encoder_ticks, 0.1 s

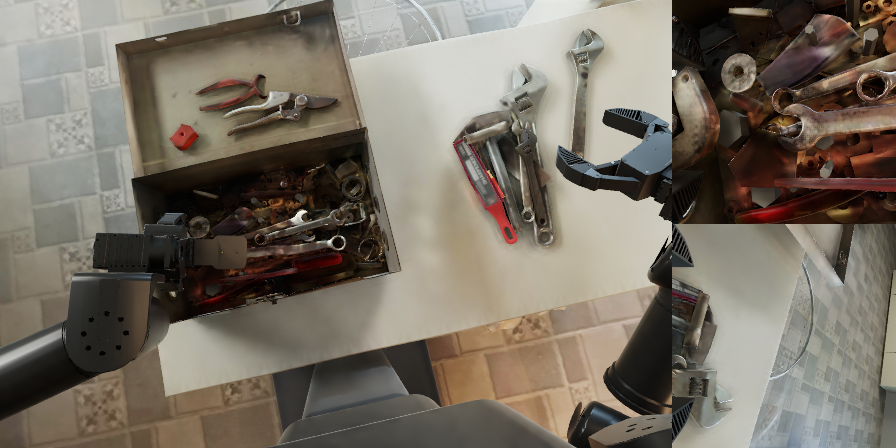R joints 15 -15 -42 -132 11 53 75, 373 -429 194, 75 34 -57, 40 -92 -2, 94. L joints -55 61 -91 -134 -43 65 -85, 333 254 70, 10 17 -98, -97 23 -6, 81. Camera 227 -16 772, 14 -3 -99, -21 -98 0
2223,1872,1569,543,2169,2651,2899,94,1426,2745,1016,524,1560,2785,1086,81

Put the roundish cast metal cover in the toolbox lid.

2223,1872,1569,543,2169,2651,2899,94,1416,2742,1017,521,1555,2789,1070,39
